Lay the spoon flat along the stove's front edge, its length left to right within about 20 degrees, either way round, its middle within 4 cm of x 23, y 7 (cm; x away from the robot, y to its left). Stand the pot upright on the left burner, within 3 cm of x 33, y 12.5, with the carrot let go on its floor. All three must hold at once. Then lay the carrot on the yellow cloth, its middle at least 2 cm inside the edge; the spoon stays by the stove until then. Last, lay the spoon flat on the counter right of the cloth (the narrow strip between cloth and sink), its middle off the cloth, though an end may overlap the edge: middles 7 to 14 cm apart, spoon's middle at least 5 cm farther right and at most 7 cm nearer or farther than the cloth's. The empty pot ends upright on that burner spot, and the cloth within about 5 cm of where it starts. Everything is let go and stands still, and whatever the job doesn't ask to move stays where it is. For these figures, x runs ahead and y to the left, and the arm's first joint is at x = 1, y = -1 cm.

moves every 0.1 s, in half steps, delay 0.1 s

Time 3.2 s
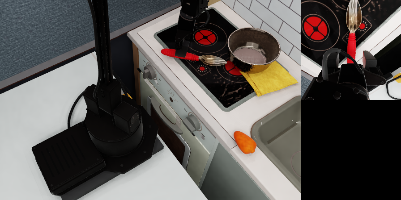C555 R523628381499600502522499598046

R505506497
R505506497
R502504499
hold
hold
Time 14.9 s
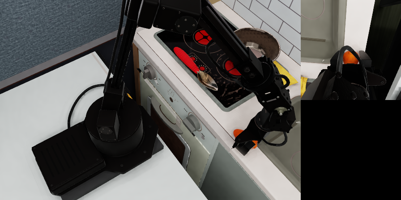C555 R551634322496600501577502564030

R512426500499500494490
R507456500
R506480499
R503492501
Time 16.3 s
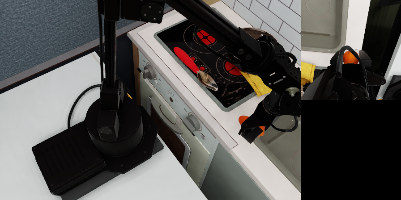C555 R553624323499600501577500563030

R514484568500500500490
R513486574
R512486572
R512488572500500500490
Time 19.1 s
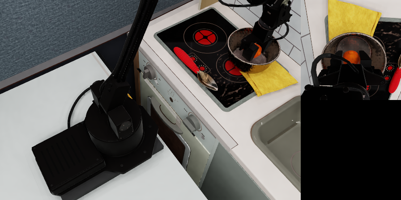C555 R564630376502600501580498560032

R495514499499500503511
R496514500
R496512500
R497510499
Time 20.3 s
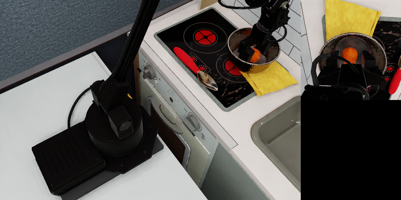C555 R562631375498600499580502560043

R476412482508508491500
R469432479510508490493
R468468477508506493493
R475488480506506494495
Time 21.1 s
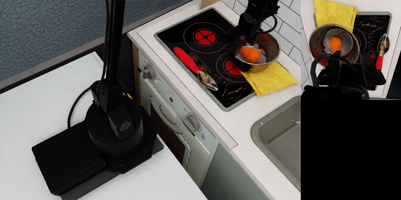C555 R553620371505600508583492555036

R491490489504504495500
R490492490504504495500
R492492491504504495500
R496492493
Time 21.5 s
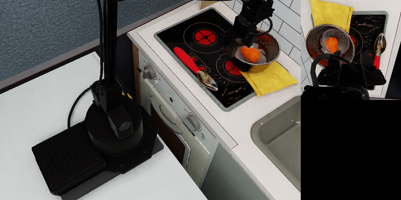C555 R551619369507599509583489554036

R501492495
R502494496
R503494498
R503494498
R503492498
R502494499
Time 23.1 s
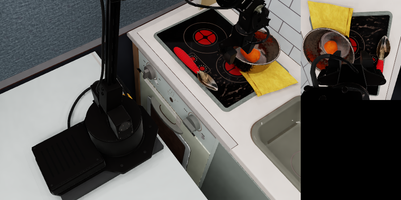C555 R552625369511599512584485551036

R497518502498500504463
R497512502497500502463
R497508502498498501477
R497506502498496501494
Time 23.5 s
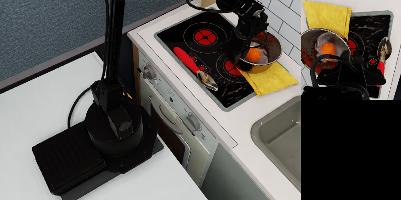C555 R552627369510599511585485550005

R497506499497496502495
R497506499498498501495
R499480503497498499495
R504454502496498498495
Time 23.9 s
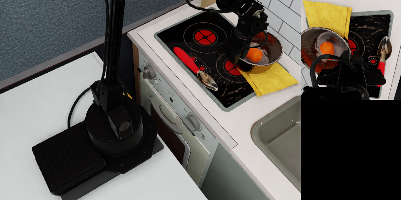C555 R552627369510599511585485550006

R504448502496498498495
R506448503499500494495
R507462505500500493495
R505478504501498495495
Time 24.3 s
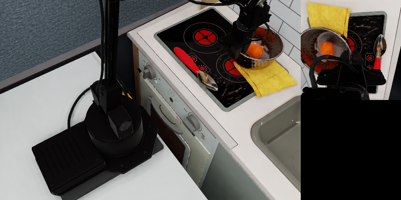C555 R551621369509599508585488551006

R504486502
R504486502
R504486502
R504488502
R504490502
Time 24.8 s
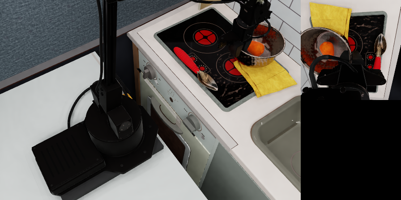C555 R551620369510599508585488551006

R501494502
hold
hold
hold
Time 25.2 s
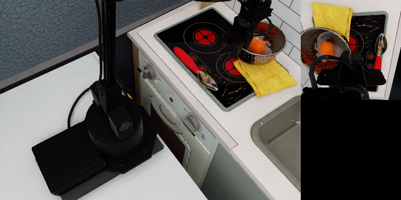C555 R551620369510599508585487551006

hold
R486504512
R473508525
R454510540
R446514547
R453514543
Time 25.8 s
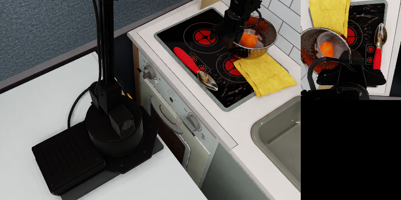C555 R545620376510599508585487550006

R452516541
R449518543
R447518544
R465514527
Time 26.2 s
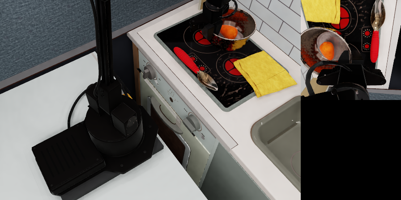C555 R536622385511599509585486551000

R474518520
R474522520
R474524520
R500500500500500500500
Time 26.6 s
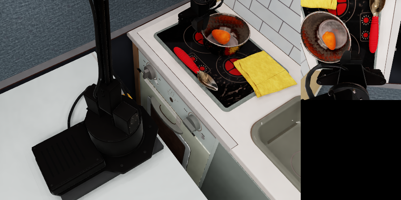C555 R531622390512599510585484551000

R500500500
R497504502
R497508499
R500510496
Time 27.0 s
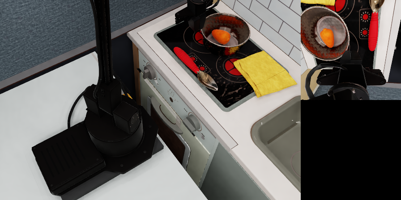C555 R531623390512599510584485551000

R506508483497500502536
R513504474495500503536
R514502476498502504527
R515500475498504504508
R510502481
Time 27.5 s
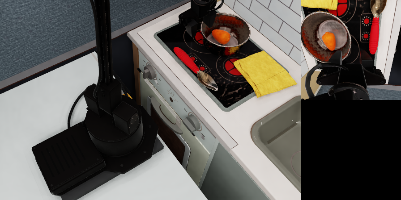C555 R534622387512599509584485552035

R506502483
R505502481
R507502480
R509502479
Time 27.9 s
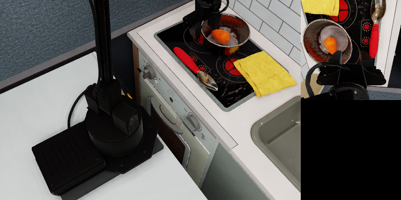C555 R535622385512599509584485552035

R504502484498502504500
R500504488
R499504494
R499504494
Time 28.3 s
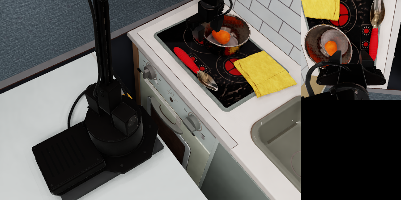C555 R536622384512599508584485552035

R499504494
R499504494
R498504497
R496504498
R499502498
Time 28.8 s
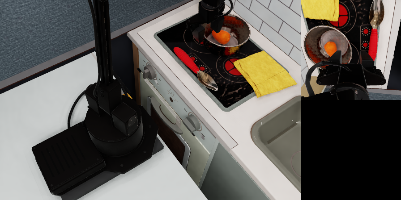C555 R536622383511599508584486552035

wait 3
R501518502
R504536502
R505542504
R504544502
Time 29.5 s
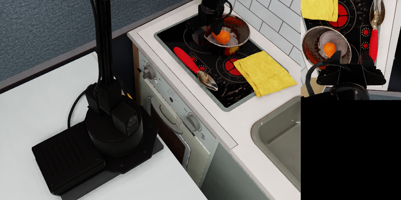C555 R536626383511599508585486552035

R504534502
R504526502
R503514501500500500464
R501508502500500500464
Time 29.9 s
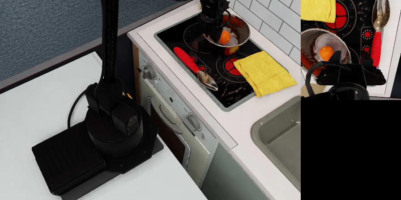C555 R537630383511599507585487552022

R501504502500500500478
R501504502500500500495
R501504502500500500494
R501504502502500499494
R502484503
R504466507
R504460507
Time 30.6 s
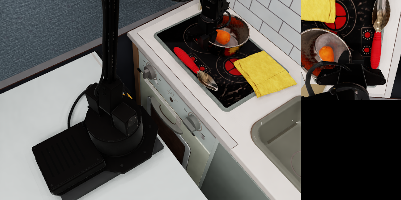C555 R536630383510599506585489552006

R503462505
R504472507
R504482507
R503488505
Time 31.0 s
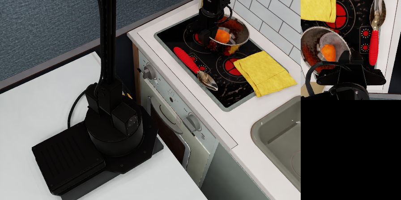C555 R537626383509599506585489552005

R502488503
R502488503
R502490503
R501492502
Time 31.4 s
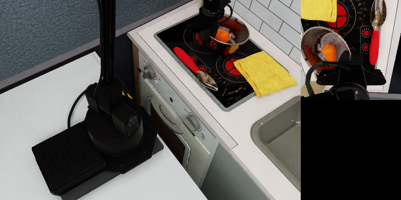C555 R537626383509599506585489552004

R502494503
R501496502
hold
hold
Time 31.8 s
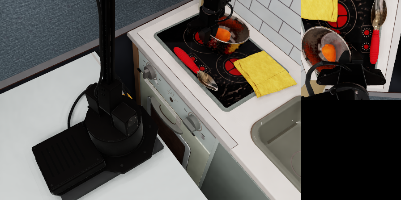C555 R537625384510599507585488552004

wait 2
R485502511
R469504523
R465510527
R465512527
R470516520
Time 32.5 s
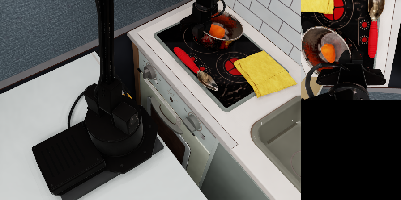C555 R532625388509599507586489550004

R476518514
R481518511
R488514507
R494516501
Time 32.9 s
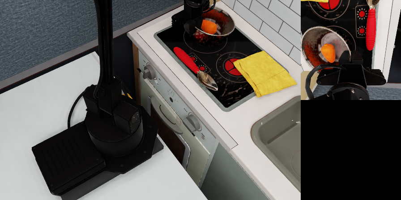C555 R528626391509599509585488550004

R497522499
R497524499
R496526498
R494528494
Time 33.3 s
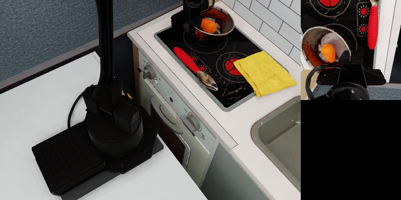C555 R529627392511599511585485550004

R493524492494498501522
R492522491492498502522
R492520493494498501517
R495512496
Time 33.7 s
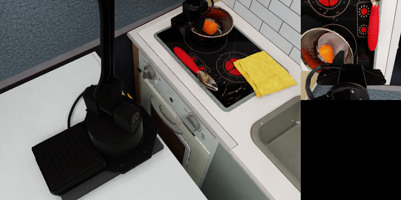C555 R529628392511599510585485550025

R495512496
R494512494
R495510496
R500506500
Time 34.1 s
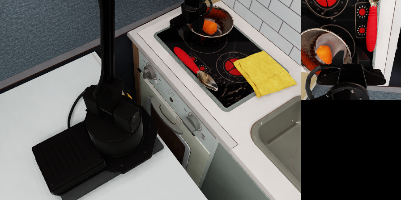C555 R528629391511599508585487551025

hold
hold
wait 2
R499476498
R496452498
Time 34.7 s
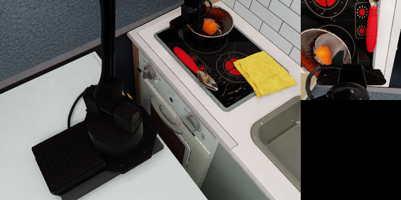C555 R528630391511599508585487551025

R518442511501492497500
R537438525506484494500
R547468528508484493518
R540496521505490497518
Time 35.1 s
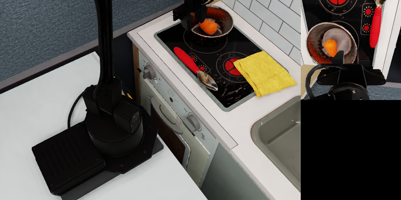C555 R532621394513599510579484559032

R534506515503492498511
R529510513502492499500
R524506514503494498500
R519502510
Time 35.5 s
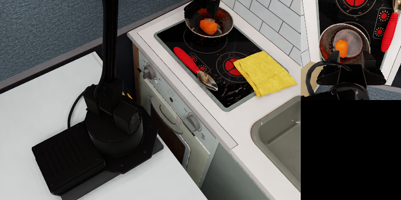C555 R536623397514598511575482564043

R517502509502498499500
R517502509502496499500
R519504510503496498500
R519502510504496500500
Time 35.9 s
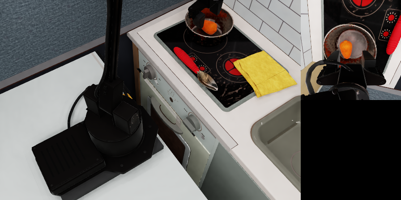C555 R539624399514598512573481566043

R515502505
R509498504
R507498500
R507496500
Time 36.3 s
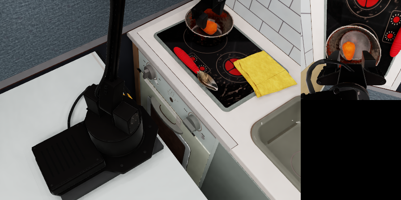C555 R540624399514598513572481567043

R505496501
R505496501
R504496502
hold
hold
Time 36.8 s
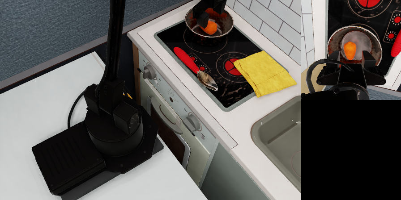C555 R540624399514598514572481567043

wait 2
R502522499502504499500
R504546500503508498500
R503556498
R501556495
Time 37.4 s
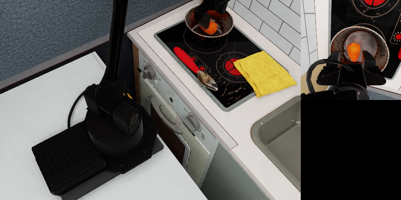C555 R542629401516597517572476565043

R500542493
R500528493
R499516494498502501474
R498508497498502501474
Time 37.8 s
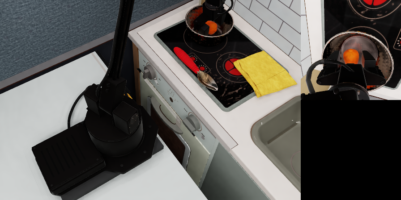C555 R543634401516597517573477565033

R498504497500502500484
R498504497500502500488
R497504495498500501488
R497504495498500501488
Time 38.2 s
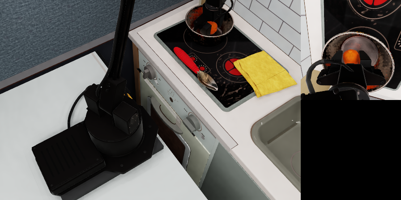C555 R543634401516597517573477564029

R493466495
R488428495
R488420500
R496422509
R498454508
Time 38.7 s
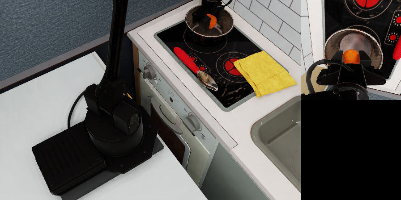C555 R541625399514598513574481564029

R500474507
R498488504
R498488504
R498488504
R499488503
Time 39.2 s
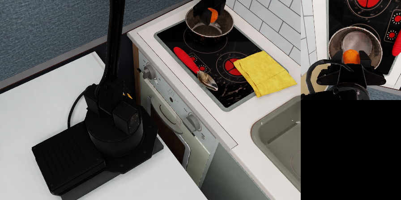C555 R541623399515598514574480564029

R499492503
R501496502
R501496502
hold
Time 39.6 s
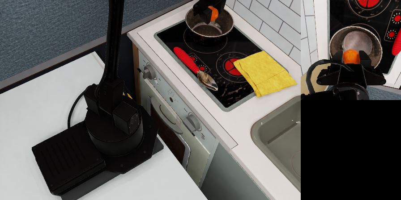C555 R541622399515598515574479564029

hold
hold
R507480492498502501490
R511460487
R530464469498502504490
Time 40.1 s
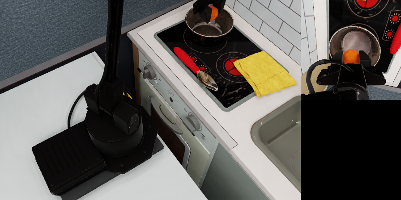C555 R541619399514598514574481564029

R544482449496506505490
R551494440495508507490
R548500440496508509490
R549504441495508507490
